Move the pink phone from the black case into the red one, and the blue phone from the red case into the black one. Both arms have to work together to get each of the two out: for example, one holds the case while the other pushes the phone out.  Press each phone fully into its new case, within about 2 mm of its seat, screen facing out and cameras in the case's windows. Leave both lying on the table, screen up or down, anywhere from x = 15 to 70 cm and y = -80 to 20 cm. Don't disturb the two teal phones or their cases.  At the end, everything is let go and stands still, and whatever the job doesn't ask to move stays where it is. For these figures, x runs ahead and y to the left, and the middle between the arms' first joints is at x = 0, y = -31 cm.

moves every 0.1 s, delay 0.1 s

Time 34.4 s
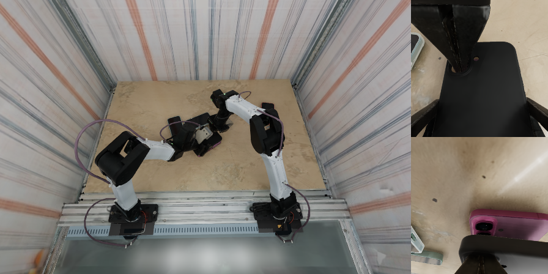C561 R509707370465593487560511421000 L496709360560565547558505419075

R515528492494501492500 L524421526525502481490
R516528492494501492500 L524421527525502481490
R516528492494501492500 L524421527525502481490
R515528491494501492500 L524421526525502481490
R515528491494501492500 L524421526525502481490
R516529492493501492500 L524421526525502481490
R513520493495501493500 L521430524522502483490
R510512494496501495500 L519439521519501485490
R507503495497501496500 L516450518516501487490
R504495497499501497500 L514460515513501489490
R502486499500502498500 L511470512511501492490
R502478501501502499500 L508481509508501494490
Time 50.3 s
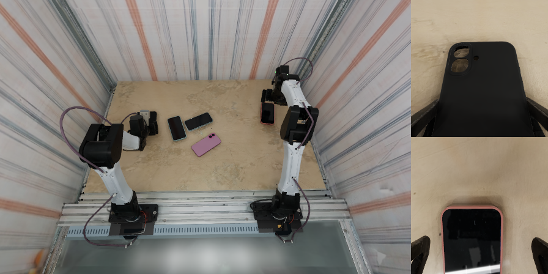C561 R593700419506593536599500483092 L419715389495559580600505503075

R490488499500498502500 L501507497
R490488499500498502500 L501507497
R490488499500498502500 L500507497
R490488499 L501507497
R491489499 L501507497
R493493498 L500507497
R496496498 L500507497
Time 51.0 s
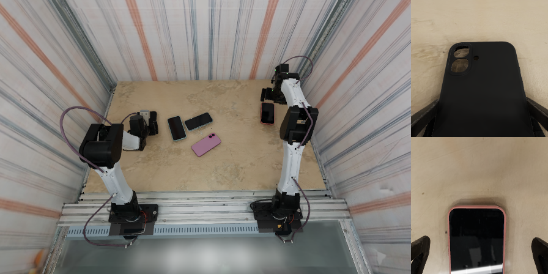C561 R591698419505593536599501484092 L419715389495559580600505503075

R498496498 L501507497
R498496499 L501507497
R498496499 L500507497
R499496500 L501507497
R499496500 L501507497
R499496499 L501507497
R498496500 L500507497
R499496500 L501506497
R499504500 L501507497
R498513500 L500507497
R498519500 L500507497
